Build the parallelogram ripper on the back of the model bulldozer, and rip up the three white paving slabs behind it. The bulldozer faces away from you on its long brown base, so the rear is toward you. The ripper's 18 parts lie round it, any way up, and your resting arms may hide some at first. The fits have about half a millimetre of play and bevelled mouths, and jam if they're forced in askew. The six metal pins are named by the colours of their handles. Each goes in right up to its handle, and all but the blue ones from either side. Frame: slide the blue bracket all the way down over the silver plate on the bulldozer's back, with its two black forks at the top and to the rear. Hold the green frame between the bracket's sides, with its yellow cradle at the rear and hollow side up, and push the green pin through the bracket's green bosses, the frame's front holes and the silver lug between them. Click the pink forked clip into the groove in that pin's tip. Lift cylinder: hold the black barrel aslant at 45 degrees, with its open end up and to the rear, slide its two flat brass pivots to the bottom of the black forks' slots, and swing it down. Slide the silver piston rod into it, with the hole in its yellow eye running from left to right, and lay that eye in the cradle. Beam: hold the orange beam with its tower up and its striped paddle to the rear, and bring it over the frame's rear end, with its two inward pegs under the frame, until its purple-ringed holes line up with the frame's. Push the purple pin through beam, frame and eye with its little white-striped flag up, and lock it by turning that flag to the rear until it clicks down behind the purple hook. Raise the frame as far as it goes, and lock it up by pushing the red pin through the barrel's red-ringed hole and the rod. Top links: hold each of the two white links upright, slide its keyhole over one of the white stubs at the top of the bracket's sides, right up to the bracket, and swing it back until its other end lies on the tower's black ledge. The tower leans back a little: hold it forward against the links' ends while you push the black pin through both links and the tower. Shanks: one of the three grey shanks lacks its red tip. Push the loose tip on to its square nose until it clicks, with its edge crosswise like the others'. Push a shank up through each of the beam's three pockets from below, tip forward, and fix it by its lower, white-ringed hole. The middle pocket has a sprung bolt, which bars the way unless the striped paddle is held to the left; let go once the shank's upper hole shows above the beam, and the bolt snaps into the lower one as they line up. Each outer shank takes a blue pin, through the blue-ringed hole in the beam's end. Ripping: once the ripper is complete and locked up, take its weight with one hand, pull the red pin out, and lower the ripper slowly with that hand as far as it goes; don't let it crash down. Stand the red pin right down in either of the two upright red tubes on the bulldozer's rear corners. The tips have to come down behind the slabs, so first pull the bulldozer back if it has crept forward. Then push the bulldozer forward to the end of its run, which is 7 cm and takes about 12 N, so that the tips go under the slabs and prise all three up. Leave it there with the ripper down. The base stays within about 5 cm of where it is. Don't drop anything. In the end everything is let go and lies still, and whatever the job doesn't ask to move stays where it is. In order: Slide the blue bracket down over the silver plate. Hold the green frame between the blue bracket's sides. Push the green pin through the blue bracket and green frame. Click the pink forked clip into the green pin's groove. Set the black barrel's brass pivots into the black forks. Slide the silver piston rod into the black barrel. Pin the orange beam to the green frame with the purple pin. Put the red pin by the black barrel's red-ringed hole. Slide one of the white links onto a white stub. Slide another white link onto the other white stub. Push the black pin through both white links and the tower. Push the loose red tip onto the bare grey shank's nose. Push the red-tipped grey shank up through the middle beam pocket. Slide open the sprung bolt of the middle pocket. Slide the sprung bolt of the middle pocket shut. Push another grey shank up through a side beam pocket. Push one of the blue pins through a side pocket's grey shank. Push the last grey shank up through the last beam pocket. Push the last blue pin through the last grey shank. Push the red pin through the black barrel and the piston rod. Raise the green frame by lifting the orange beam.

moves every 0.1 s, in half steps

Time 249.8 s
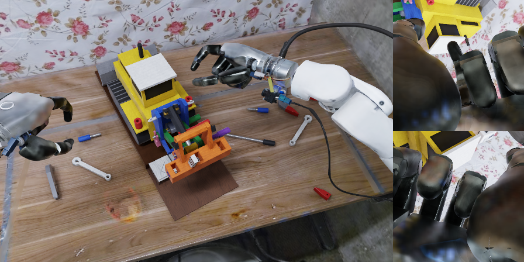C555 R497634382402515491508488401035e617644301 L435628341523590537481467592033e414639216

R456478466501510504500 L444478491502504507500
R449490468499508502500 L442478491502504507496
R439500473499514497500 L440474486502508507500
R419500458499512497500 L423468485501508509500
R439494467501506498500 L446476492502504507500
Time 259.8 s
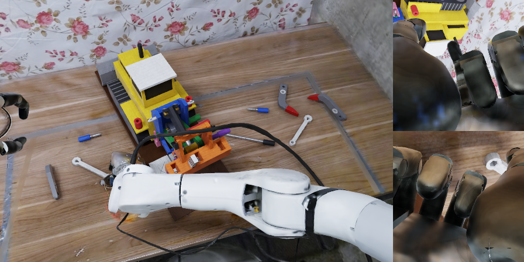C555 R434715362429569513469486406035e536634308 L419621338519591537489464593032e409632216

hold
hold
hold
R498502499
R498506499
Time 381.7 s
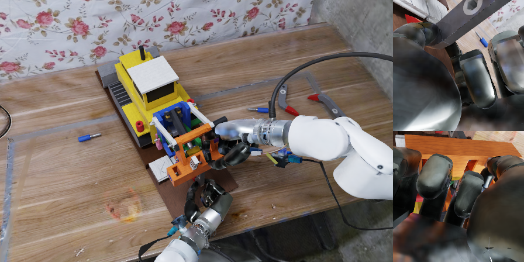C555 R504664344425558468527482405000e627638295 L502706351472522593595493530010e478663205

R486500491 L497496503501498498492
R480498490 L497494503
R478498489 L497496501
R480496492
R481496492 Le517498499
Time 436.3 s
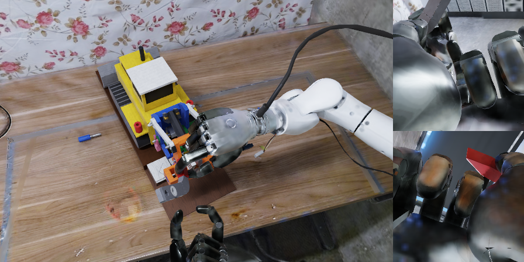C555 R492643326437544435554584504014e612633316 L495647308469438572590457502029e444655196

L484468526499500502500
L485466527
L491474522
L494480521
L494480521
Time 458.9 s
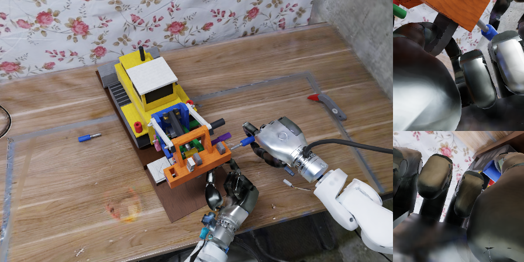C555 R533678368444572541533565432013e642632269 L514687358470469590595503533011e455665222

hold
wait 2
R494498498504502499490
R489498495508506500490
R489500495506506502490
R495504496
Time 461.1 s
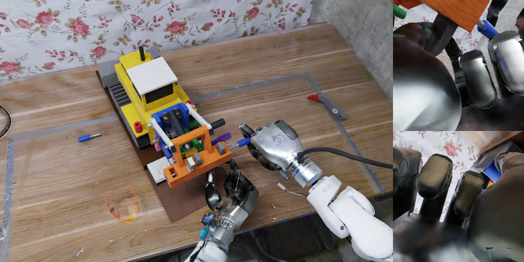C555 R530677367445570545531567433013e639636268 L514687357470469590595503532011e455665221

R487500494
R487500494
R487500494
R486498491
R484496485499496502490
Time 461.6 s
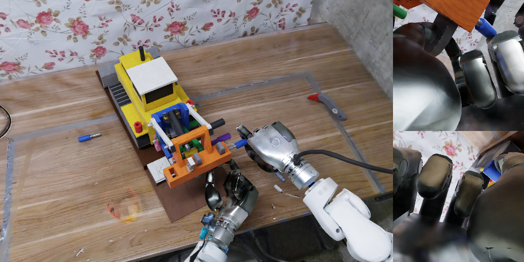C555 R528678366445570546531567433013e638638267 L514687357470469590595503532011e455665221

R500500500500500500490
R500500500500500500490
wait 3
R497498497
R495498496
R491498495
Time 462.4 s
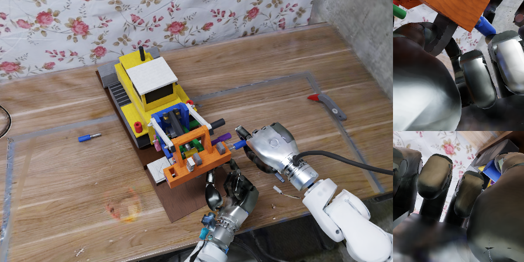C555 R528678365445570545531567433013e638638267 L514687357470469590595503532011e455665221

R487500494
R485500493
R487498496
R492498498
R494498498
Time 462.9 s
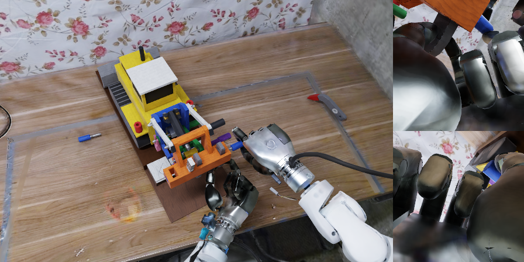C555 R526678365445571545531567433013e636640267 L514687357470469590595503532011e455665221

R496498499
R496498499
R496498499
R496498499
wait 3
L500500500500500500514
L500500500500500500507
L501498498500500500512
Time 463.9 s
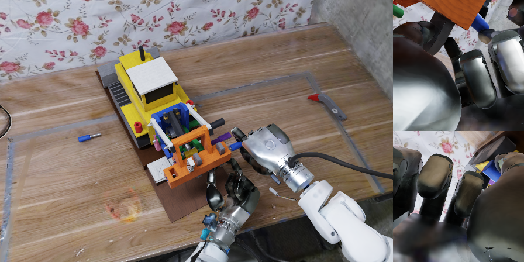C555 R525677364445570545531567433013e636640267 L515687357470469590595502532016e455665221

L494498500500498500508
L494498500500498500513
L492496500499498502510
L492496500499498502505
L494500500
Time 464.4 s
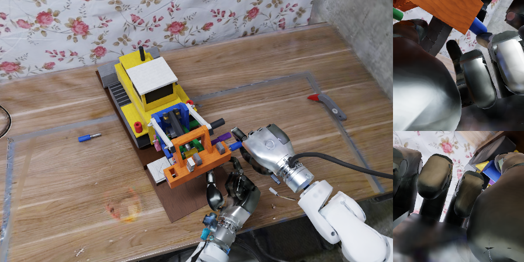C555 R525677364445570545531567433013e636640267 L515686357470469590595502532028e455665221

L494504500
L494504500
L496504501
hold
hold
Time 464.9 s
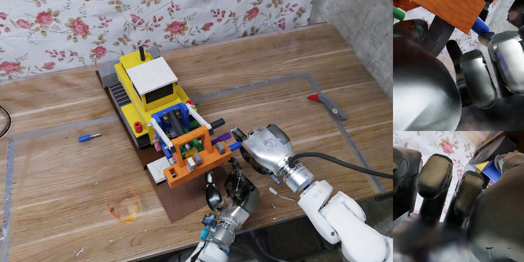C555 R525677364445570545531567433013e636640267 L514686357470469590595503533028e455665221

hold
R499500497
R495500496
R492500493
R492500493
R489500495
R489502495
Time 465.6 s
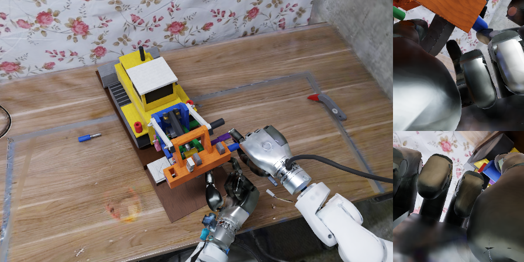C555 R523677363445570545531567433013e635641267 L514686357470469590594503533028e455665221

R491502495
R493502496
R497502497
hold
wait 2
R500500500500498500514
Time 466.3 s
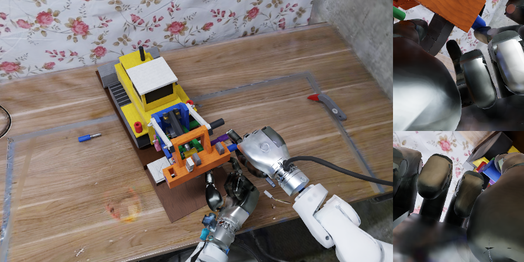C555 R522677363445570545530567433013e634642266 L514686357470469590594503533028e455665221

R500500500500498500509
R504500501500500500522
R510504503500500500516
R507504504500500500509
R505504504
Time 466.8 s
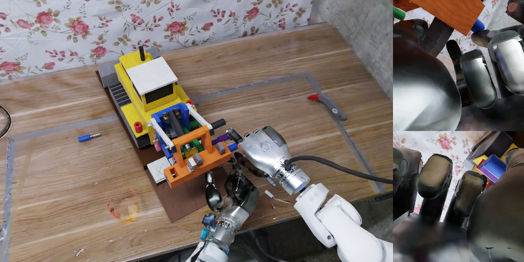C555 R522677362444569545531568433032e635642267 L514686357470469590594503533028e455665221

R506506502
R506506502
R506506502
R503504503
hold
hold
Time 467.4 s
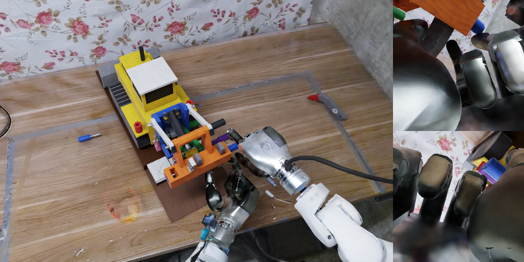C555 R523677363444570545531568433033e635641266 L514686357470469590594503533028e455665221

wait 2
R517484493500502500500
R534468483497504501500
R549480503492512504500
R557502526487520507500
R549510532487520507500
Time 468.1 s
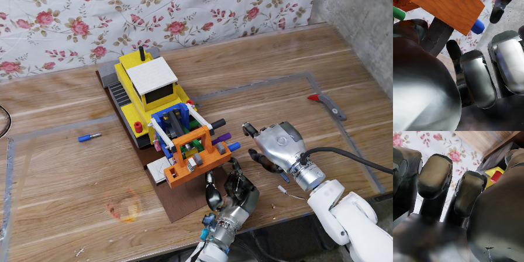C555 R533675365446571546522564427033e639637265 L514686357470469590594503533028e455665220

R545510537489520507500 L502504480501500503500
R549518544487522509500 L506510460503502505500
R547516544487520509500 L510514455503502505500
R548512546489520509500 L498508458507502511500
R552512549487522509500 L485500460513504519500
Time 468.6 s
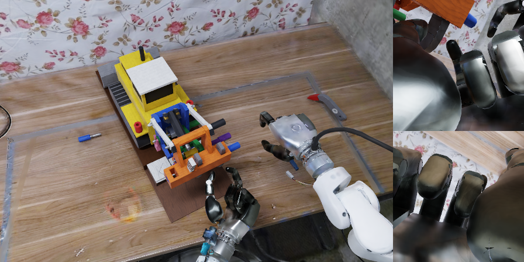C555 R544680375449573546505556417033e637640265 L514688349473463589594508533028e453664216

R549514544487522507500 L481502465512504521500
R547510546489522507500 L480498469512504523500
R550514549487522509500 L478494468514504523500
R547512546489520509500 L477496472512504521500
R548508548491522508500 L477498474512504521505
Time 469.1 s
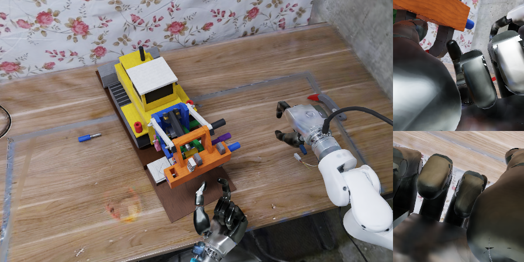C555 R556684385453575546487546412033e633644267 L508687342484448584592523532029e445661213

R550514549487524509500 L475494471516504524505
R544512547487522509500 L475496473512502521500
R545508550489520509500 L475498473512502523500
R549512551489522509500 L473494473513504525500
R548512546489522507500 L474496477512504521500
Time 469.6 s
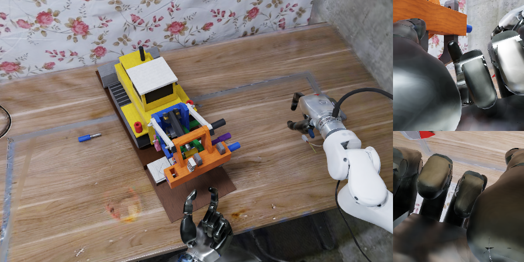C555 R567689396456578545468534411033e628647273 L502686335498436577587537533032e437657211

R544512547489522507500 L471494479512504521500
R547512550487522509500 L470496476513504525500
R543512545489520509500 L470496480512502523500
R544510547489520509500 L472496483510504522500
R547514550487522509500 L470494480511506524500
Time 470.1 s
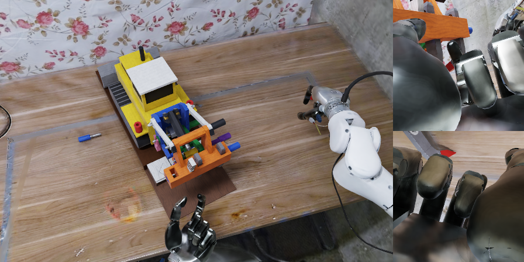C555 R579693406459580544451521415033e624649281 L495685330514429569579550535032e430653209

R546510548489522507500 L467494484509504524500
R543510549489522509500 L467494486509506524500
R544518547486522510500 L467494484509506526500
R540512546489520509500 L468494488509506524500
R540510546489520507500 L468492490509506524500
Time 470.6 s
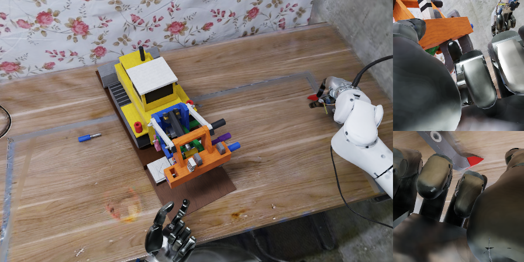C555 R591697417461582542435508424033e618648292 L488684326532429562569563536032e422646209

R543516549487522509500 L464492489509506526500
R540514546487520509500 L464490493507506523500
R521502527494510505500 L461492492508508528500
R503498511e485506508 L453492490511510533500e465456500
R496502501e488510498 L443488495512510537500
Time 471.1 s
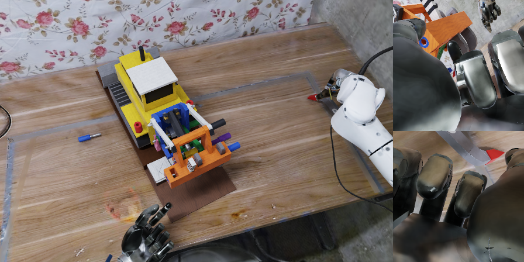C555 R597699424462583541428502431033e613647300 L477682324554435554554575537032e413636209

R493506496 L442490497509510538500
R497506497 L444492499507510538500
R497504497 L447490502508510536500
L467492505506506523500
L472494504504506520500
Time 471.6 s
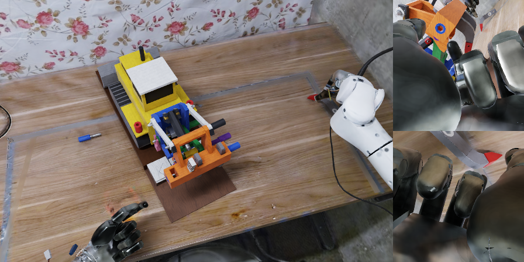C555 R597699424462583541428501431033e613647300 L466681324573449545535585539032e406625211

L474496502504508522500e493480496
L469494507506506523500e495482494
L477496506504502514500
L483502501502502513500
L485502502502504513500
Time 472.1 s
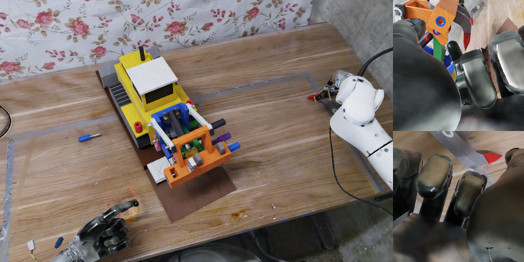C555 R597700424462583541428501431033e612648300 L461680324582459540524588541032e405621211

L484500505502504513500e501498496
Re490506499 L484498505502504513500e504504493
Re490508499 L481498507505502512500
L484500505503502511500
L491500501
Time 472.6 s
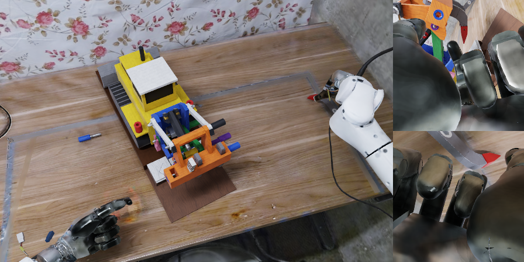C555 R596699424462583541428500431033e612648299 L457680325587467537516589543032e405620210

R504500501 Le503502497
Le503506497
hold
hold
L486502506504506514500
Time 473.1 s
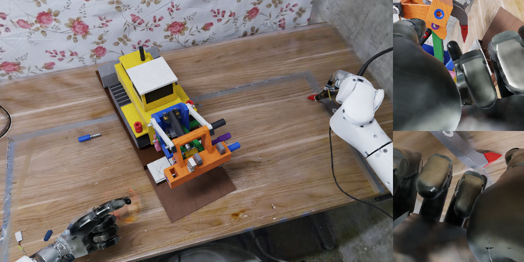C555 R597699424462583541428501431033e612648299 L457680325588468535515589543032e405620210

L471502512510510528500
L460496521514512536500
L461492524514512536500e498500508
L465492527514512536500e503510505
L466492529515510532500
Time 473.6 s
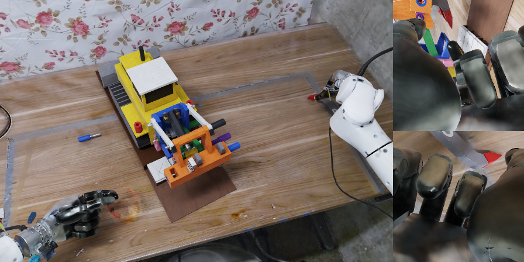C555 R597699424462583541428501431033e611649299 L449681329597494523493585552032e404619213

L470494529515512532500
L472494531517514534500
L475496532517514534500e503518518
L477496533517514533500e505524518
L479494535518514531500
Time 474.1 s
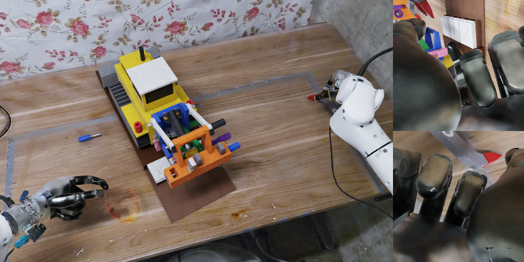C555 R597699424462583541428501431033e611649299 L443682336597521511476573564032e404622217

L478494537518514531500
L482498538516514530500
L484500539515514532500
L484502539517514533500e505520525
L482502538517514533500e507522525
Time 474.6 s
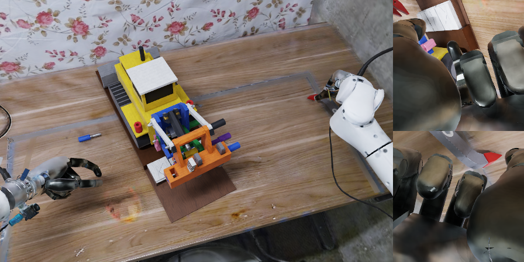C555 R597699424462583541428501431033e611649299 L438684344588548504467555577032e403624224

L483506541518512531500
L480506544517510533500
L480512544517510533500
Re492506500 L482514545517510533500
Re490506499 L481520547517508534500
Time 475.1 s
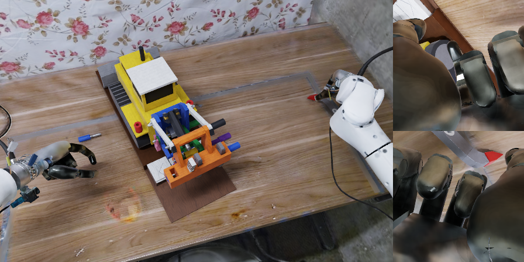C555 R597699424462583541428501431033e611649299 L432688354570572505461532587032e404627230

L481524549517508534500
L480528550515508532500
L478532552515506532500
L477538554517502533500
L479542554515500532500
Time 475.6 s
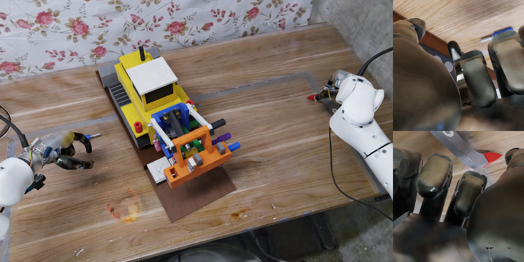C555 R597699424462583541428501431033e611649299 L425697366545588514459506591032e407631237

L489532536509500519500
L489530536509500518500
L481532540512498523500
L486534538511498520500
L494520521505500510500
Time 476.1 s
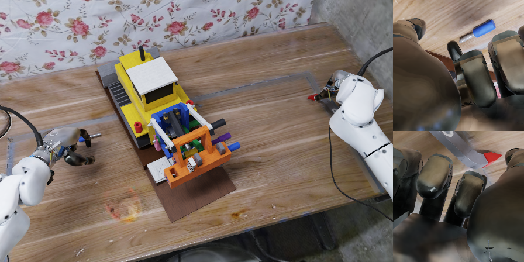C555 R597699424462583541428501431033e610649299 L422705375529593522459491591032e410635242

L492516519505500510500
L489514522507498513500
L494516519505498510500
L495514515504500508500
L493510515505500506500
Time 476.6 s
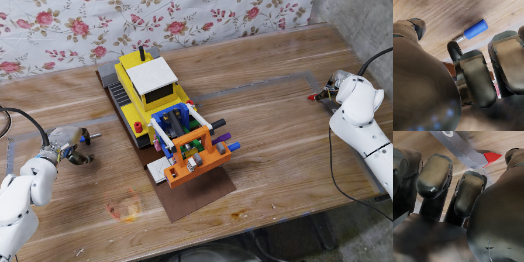C555 R597699424462583541428501431033e610649299 L420708379521594526460484590032e412637245

L494508513503500505500
L496508511502500507500
L496508513504500508500
L496508511505498506500
L496506505
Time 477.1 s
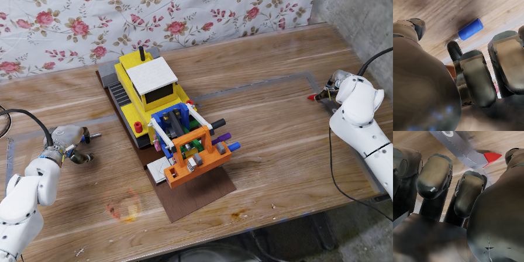C555 R597699424462583541428501431033e610649299 L419710381516594529460480589032e414638247

hold
hold
hold
R524512503490500491500 L480504517500502500500
R548524508480500483500 L462506534
R556526515479500479500 L446502546500504500500
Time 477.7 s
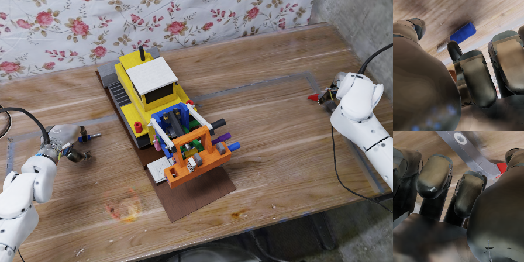C555 R602704424468589533428499431033e611647303 L414713385517595528462480590032e415638252

R547520519484500483500 L452498548
R527514513489500488500 L462496534
R511512512495500494500 L477500528
R501512511 L484506526500502500500
R496516507 L487508523
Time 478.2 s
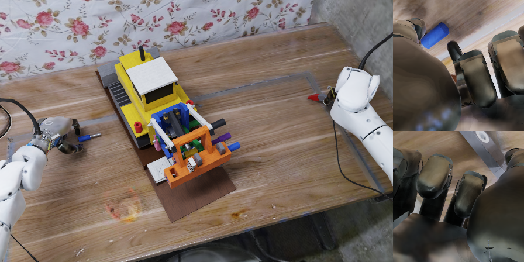C555 R608708426474593527427500431033e608643309 L407714392517595528463480591032e418635264

R494518506 L492506519
R492514506 L498508514
R492514506 L503510509
R492512506 L504508508
R494506506500500500484 L506506508500502500488
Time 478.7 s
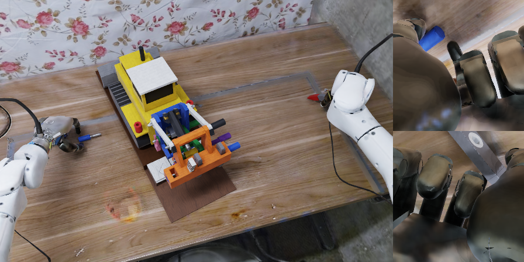C555 R607712427474593527427500431030e606644309 L407717394517595528463480591031e421634269

R494498506500500500484 L508506509500502500488
R496496507501498498490 L506502508500500500492
R496496505 L503500505
R497498501500500500484 L502500501500500500479
R499498502500500500485 L500500500500500500480
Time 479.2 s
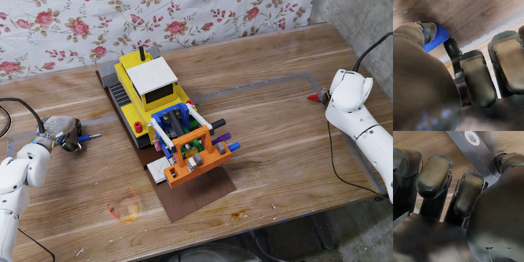C555 R606712428474593527428500431010e605644310 L408718395517595527463480591013e423634271

R499498502500500500493 L500500500500500500490
R499498502500500500493 L500498500500500500490
R499498502500500500493 L500498500500500500490
hold
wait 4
R500474500 L499476502
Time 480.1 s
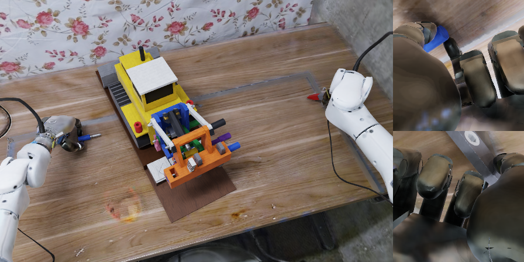C555 R606711428474593526428499431010e606643311 L408717395517595527463481591013e422634271

R500450500 L500450500
R500430506 L499432502
R500428506 L501432503
R501454504 L502462501
R501480504 L501486503
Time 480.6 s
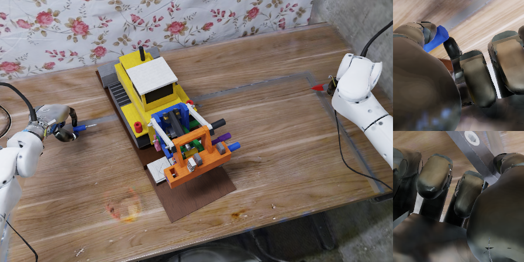C555 R606699428474593526428500431010e610640312 L408705395517595528463480591013e416633264

hold
hold
hold
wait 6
R494496486487504509493 L519488479504498501490
R489494469474508517493 L538480457508496502490
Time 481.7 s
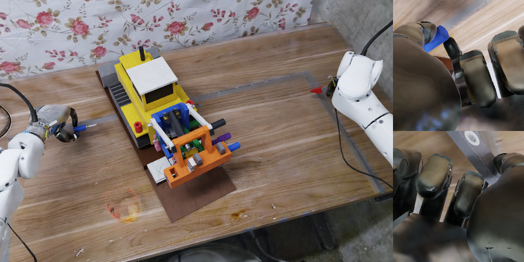C555 R604700425471593520427492432010e610639313 L410703394516594530462478590013e415634261

R498486485484506512493 L533490462
R500484487484506510493 L536496457504500501490
R492492470472508515493 L538484453506496502490
R495490484482504511493 L532488464
R498484487484506512493 L535492461504500501490
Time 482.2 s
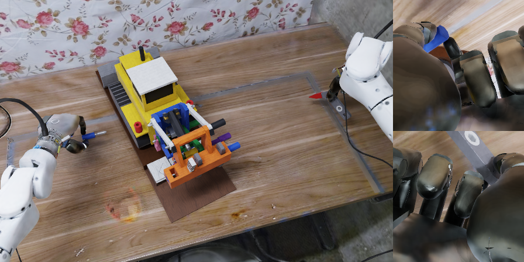C555 R603698419461592505426472439010e609632318 L418700384514593534461474588013e412636246

R492490470474508517493e503454530 L536482452506496502490
R497490482482506511493e507456525 L530488463
R506482487483506507493 L535490461504498501490
R496486474474508515493 L538482453507496504490
R496490484482506511493 L532486464
